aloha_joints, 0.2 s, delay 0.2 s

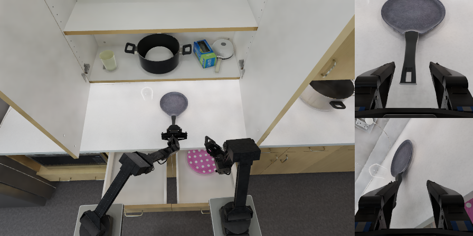R joints 2 30 58 -6 -71 55, 414 -254 152, 95 11 -31, -18 -60 -78, 44. L joints -44 57 -12 -74 -40 49, 539 -62 86, 90 -4 -44, -4 -100 0, 53. Camera -86 -48 1179, 54 -3 -84, -7 -100 -1
[-0.776, 0.998, -0.216, -1.284, -0.696, 0.851, 0.78, 0.038, 0.519, 1.010, -0.097, -1.245, 0.966, 0.64]

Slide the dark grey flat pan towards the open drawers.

[-0.764, 1.039, -0.246, -1.293, -0.689, 0.865, 0.77, 0.038, 0.519, 1.010, -0.097, -1.245, 0.966, 0.65]
